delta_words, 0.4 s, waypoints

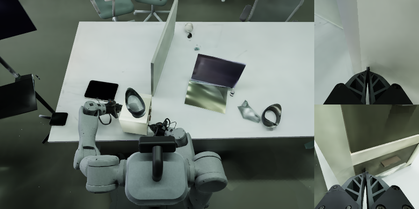R -25 1165 494, -72 50 49, 56 0 83, 0. L -192 1161 630, 76 53 38, 45 0 -89, 0. Camera 1231, 2 87 49, 100 -2 0

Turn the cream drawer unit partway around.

R up 2 near 18 tipaway 0 L right 35 away 15 cw 8 tipleft 1
